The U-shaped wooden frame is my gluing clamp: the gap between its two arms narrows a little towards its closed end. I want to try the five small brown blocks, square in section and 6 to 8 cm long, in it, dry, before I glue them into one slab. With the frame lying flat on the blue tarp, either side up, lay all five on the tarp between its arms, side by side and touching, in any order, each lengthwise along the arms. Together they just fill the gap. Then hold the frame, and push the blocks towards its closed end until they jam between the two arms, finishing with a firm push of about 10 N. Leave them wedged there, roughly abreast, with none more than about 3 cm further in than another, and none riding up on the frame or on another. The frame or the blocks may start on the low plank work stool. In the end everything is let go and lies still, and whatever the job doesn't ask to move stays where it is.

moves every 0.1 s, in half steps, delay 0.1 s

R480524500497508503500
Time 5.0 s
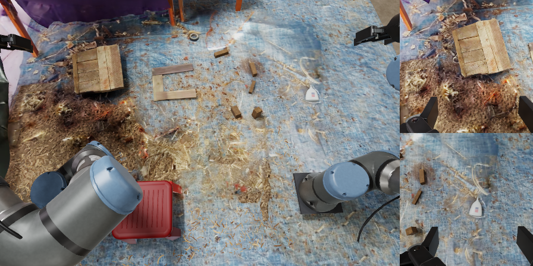C566 R633643391498589546600500505087 L368641380497587549600501503088

R458550501493518504500
R422590500487532507500
R404612502486540509500
R391630501483544509500
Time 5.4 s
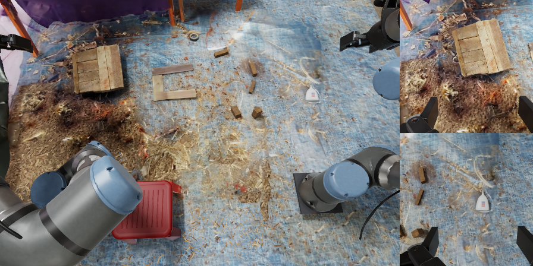C566 R621656391502592540599503488087 L368641380497587549600501503088

R390630502483544509500
R388630501482544510500
R388630501483544512500
R388630501483546512500
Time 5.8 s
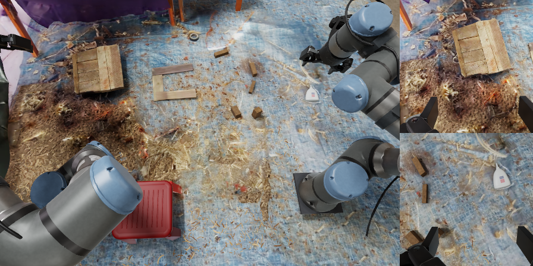C566 R601680391506596529591507460087 L368641380497587549600501503088

R388630501483546509500
R390630502483544509495
R388632501482544510495
R390630499483544512494
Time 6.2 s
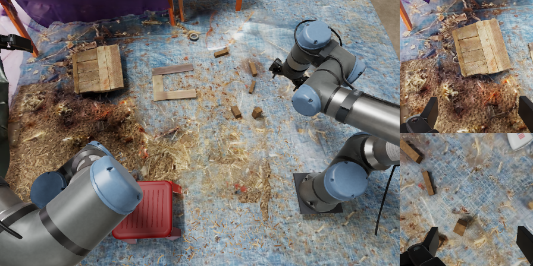C566 R581704391506598517576506436082 L368641380497587549600501503088

R388630501483546512500
R388630501483544509500
R388630501482546510500
R391608501486536509500
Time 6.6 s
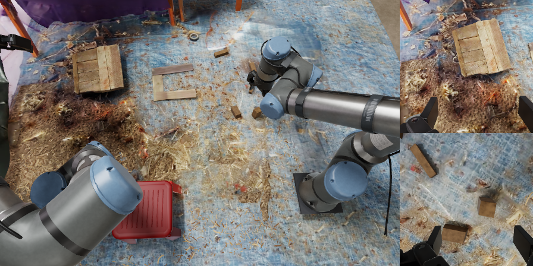C566 R561727391503600504554502416081 L368641380497587549600501503088

R398590502490528507500
R422554503494512503500
R445534502499506501500
R475510500
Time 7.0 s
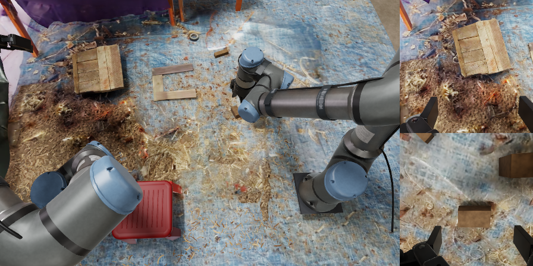C566 R546740392500600499544499410081 L368641380497587549600501503088

R489504500
hold
hold
R508512497500502500500
R517526494500504500500
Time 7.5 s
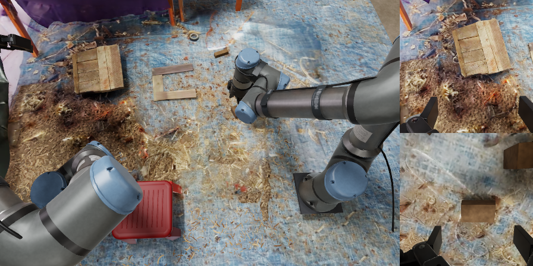C566 R545741391500600500544500410081 L368641380497587549600501503088

R518548493
R510558496
R503556497
R501546499
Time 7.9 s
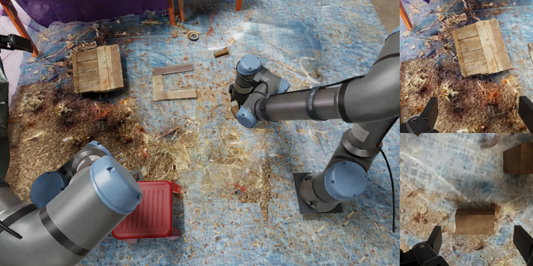C566 R547750391500600500542500409081 L368641380497587549600501503088

R501534499
R501526499
R501514499499500499460
R501508499499500499460
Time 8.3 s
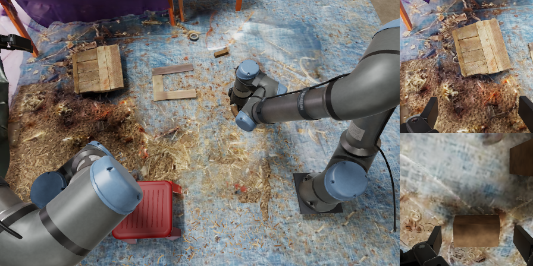C566 R547754391500600500542500409081 L368641380497587549600501503088

R501502499500500500460
R500502500500500500460
R500500500500500500460
R500500500500500500460
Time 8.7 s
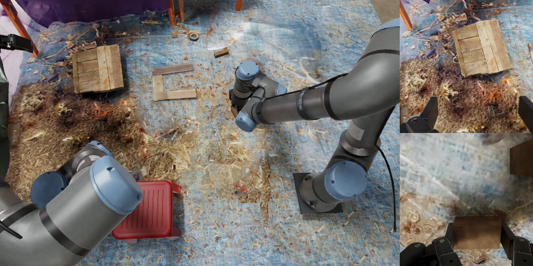C566 R547755390500600500542500409053 L368641380497587549600501503088

R501500499500500500460
R500468500
R499434501
R472396526500486500490
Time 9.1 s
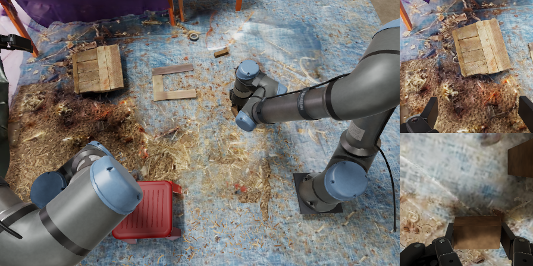C566 R547750390500600500542500409053 L368641380497587549600501503088

R450386549500474500490
R414416581500444500490
R397456598500426500490
R379492614500412500490
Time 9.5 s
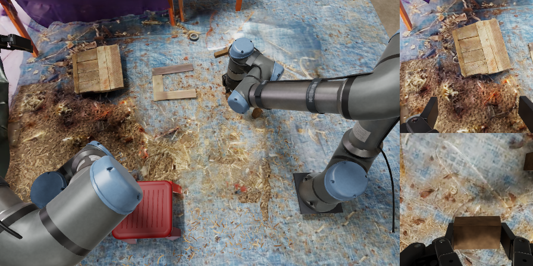C566 R534734403500600500567500426053 L368641380497587549600501503088

R378502615500416500490
R375508618500416500490
R375508618500416500490
R376510617500414500490
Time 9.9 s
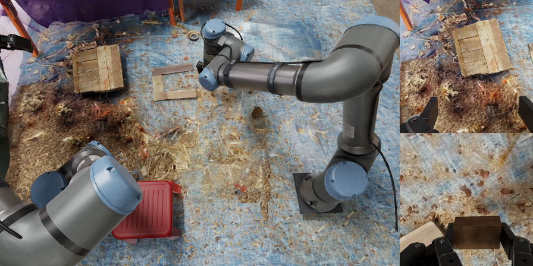C566 R511735424500600500596500471053 L368641380497587549600501503088

R375512616500414500490
R393536600499438499490
R411556584499460499490
R447558552499486499490
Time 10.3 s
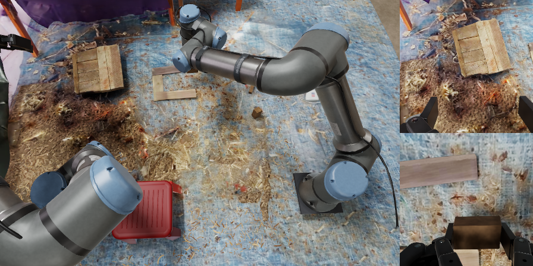C566 R491740443501600500599499512053 L368641380497587549600501503088

R467544532500494500490
R489522512
R496510504
hold
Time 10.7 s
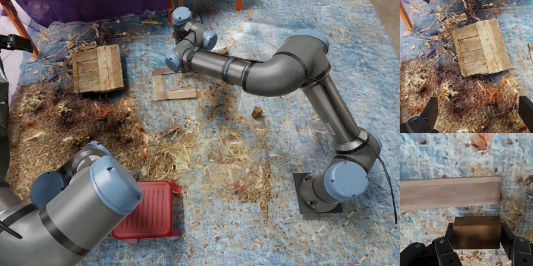C566 R487746447500600500599500515053 L368641380497587549600501503088

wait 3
R499516501
R494532500503502500490
R496542499
R499538499
R500528500
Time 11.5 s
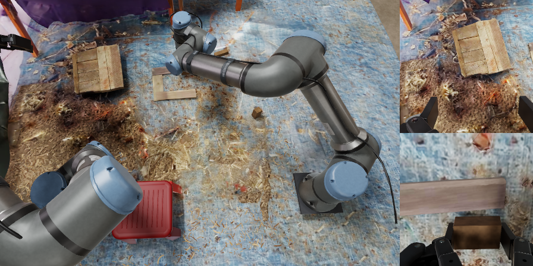C566 R486751447500600501599500514053 L368641380497587549600501503088

R500520503
R499512504
R499508507
R499504507500498500514
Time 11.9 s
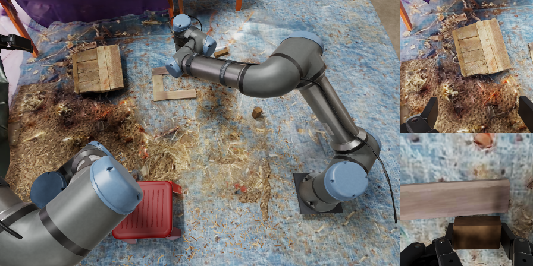C566 R486754447500600501599499514053 L368641380497587549600501503088

R500502503500498500514
R500502500500500500514
R500502500500500500510
hold
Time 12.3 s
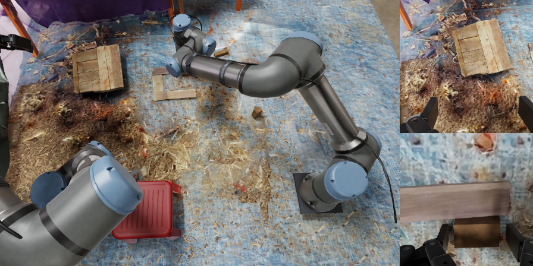C566 R486754448500600501599500514067 L368641380497587549600501503088

hold
R503472500
R504442501
R544428532500494500505
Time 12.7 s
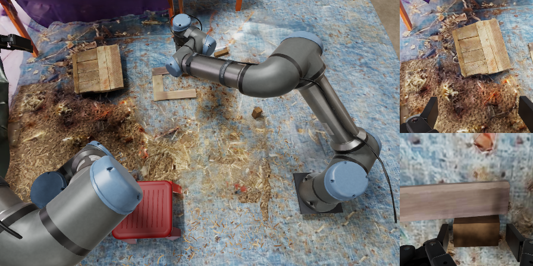C566 R486750448501600501599499514067 L368641380497587549600501503088

R580434561499486501505
R620462585499480501510
R628480587497480500506
R632494591500480500511
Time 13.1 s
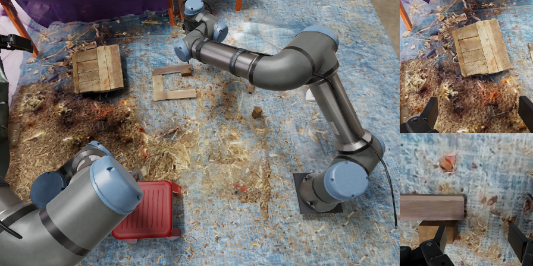C566 R504743460500600500597500524076 L368641380497587549600501503088

R632494591500478500506
R616498581500480500509
R603500572497484500500
R569500547497490500505
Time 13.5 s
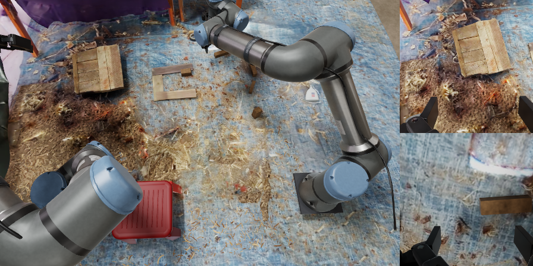C566 R526742475500600500593500536086 L368641380497587549600501503088

R547500532500492500500
R519500512
R509500508
hold
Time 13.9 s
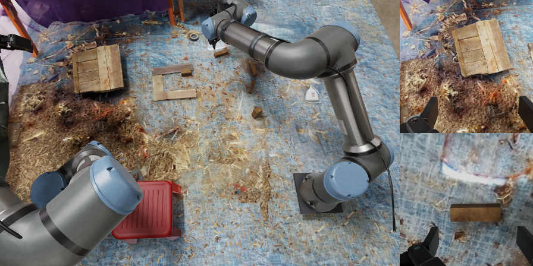C566 R532742479500600500592500539087 L368641380497587549600501503088

hold
R503530503
R503560506
R503578506
R503572503497498500500
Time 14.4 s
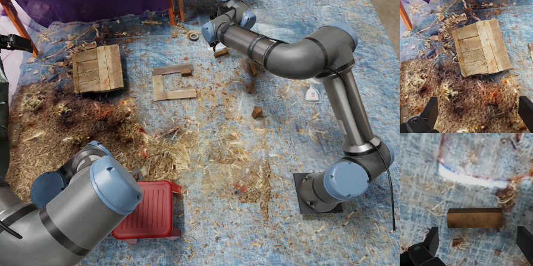C566 R532750480500600500592500539087 L368641380497587549600501503088

R503554500
R501538499
R499516501
R499510499
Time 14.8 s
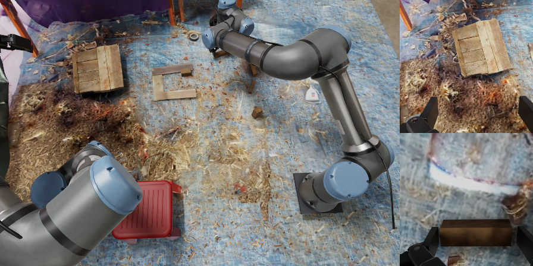C566 R532757480500600499592500540087 L368641380497587549600501503088

R500502500500500500460
R500500500500500500460
R500500500500500500460
R499500499500500500460
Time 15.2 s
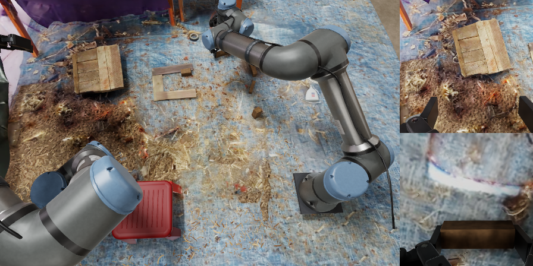C566 R532758480500600499592500540078 L368641380497587549600501503088

R499500499500500500460
R500500500500500500460
R499474499
R497446497
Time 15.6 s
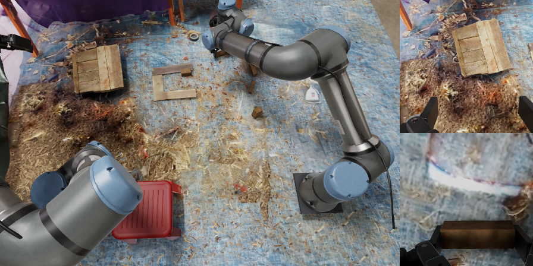C566 R533758480501600498592500540078 L368641380497587549600501503088

R467416474501506501490
R437404453501510501490
R404436421501516501490
R391474412500518500490
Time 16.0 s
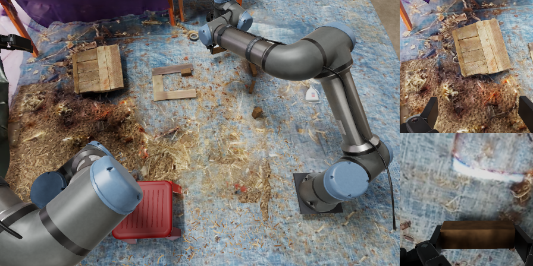C566 R524743473500600499594500535078 L368641380497587549600501503088

R379502400500522500490
R378502402500522500490
R381500402501520501490
R382502403501520501490
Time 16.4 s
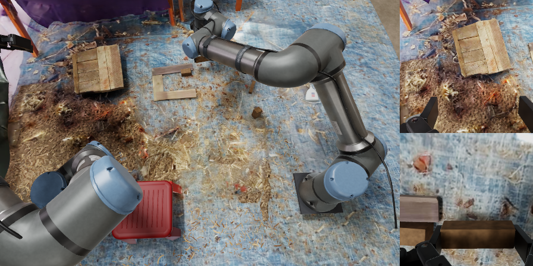C566 R502745455500600499598500522078 L368641380497587549600501503088

R398510416501514501490
R412518430500510500490
R443522453
R461518468
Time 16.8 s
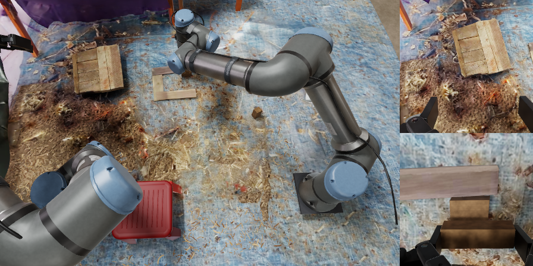C566 R485747441500600499599500515078 L368641380497587549600501503088

R484508488
R491504495
hold
hold
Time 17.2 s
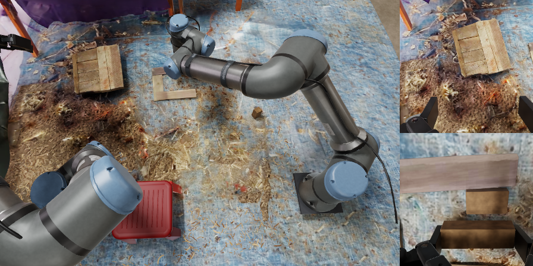C566 R483748440500600499599500515078 L368641380497587549600501503088

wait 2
R499516501501498499490
R497534500
R497542500
R500538500
R501528501
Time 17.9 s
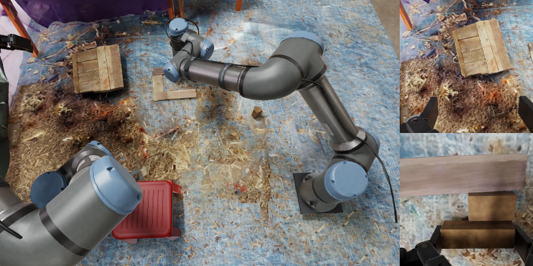C566 R483754440501600500599500515078 L368641380497587549600501503088

R501518504
R500510506
R500504508
R500502506500500500514
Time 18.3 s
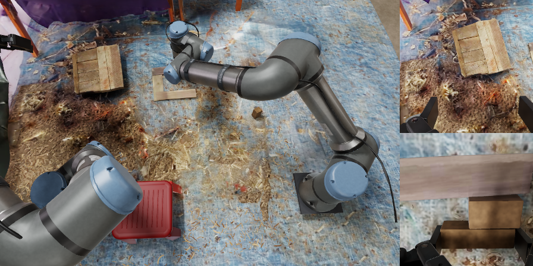C566 R483757440501600499599499515078 L368641380497587549600501503088

R501500504500500500510
R501500501500500500510
R501500501500500500508
hold
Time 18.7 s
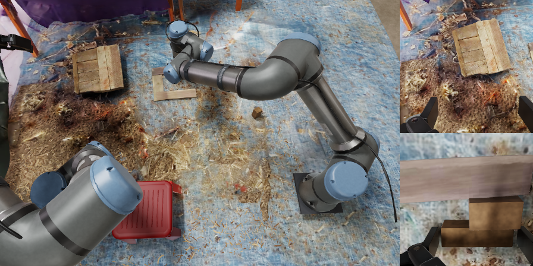C566 R483757441501600499599500515087 L368641380497587549600501503088

hold
R503468500
R503438500
R548412493500482500500
R590412487500466500500
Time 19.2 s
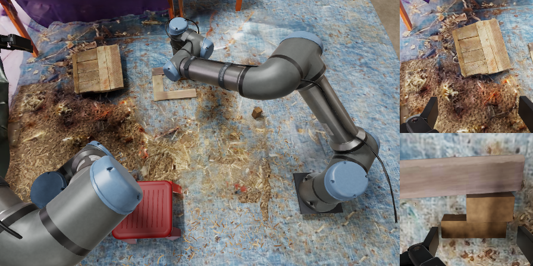C566 R485749440501600499598499517087 L368641380497587549600501503088

R641444478500450500500
R654474476501446501500
R668494476501442501500
R666494474501442501500
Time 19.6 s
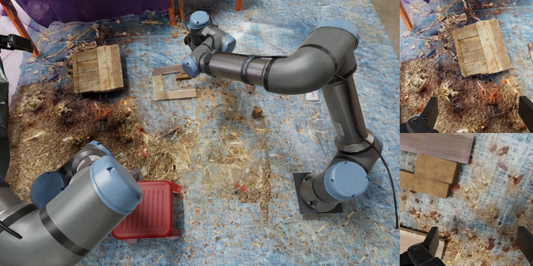C566 R512743436501600499587499549087 L368641380497587549600501503088

R666494474500442500500
R665494473500442500500
R664494474500442500500
R666494474501442501500
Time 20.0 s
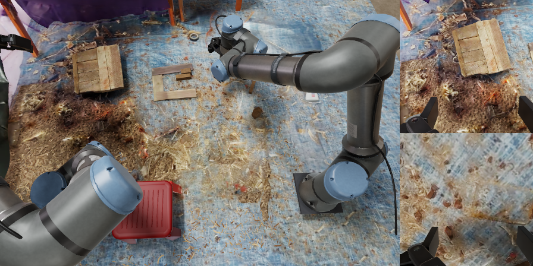C566 R542742431501600499563500577087 L368641380497587549600501503088

R650496477501448501500
R633496481501454501500
R589496486500468500500
R562496490500478500500
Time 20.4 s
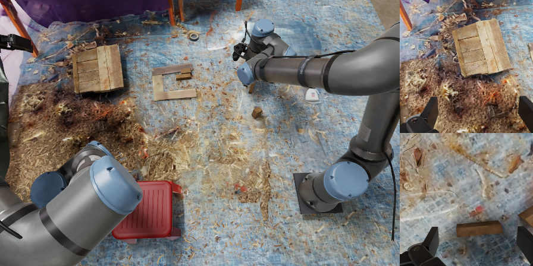C566 R567742427501600500538500593087 L368641380497587549600501503088

R524496495500490500500
R513496498
R499496501
hold
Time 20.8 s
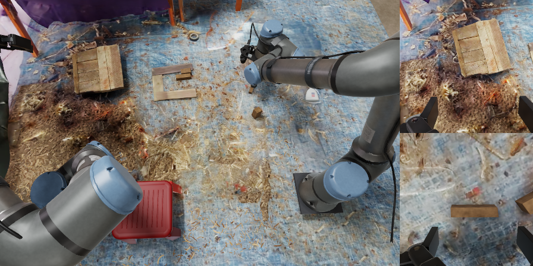C566 R570742427501600500534500594087 L368641380497587549600501503088

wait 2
R499528501
R500558503
R500580500
R501574499499502501500
R503556497
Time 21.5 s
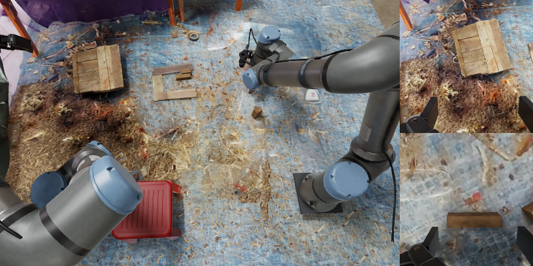C566 R570752427501600500534500594087 L368641380497587549600501503088

R501540499
R501520499
R501512499
R501504499500500500460
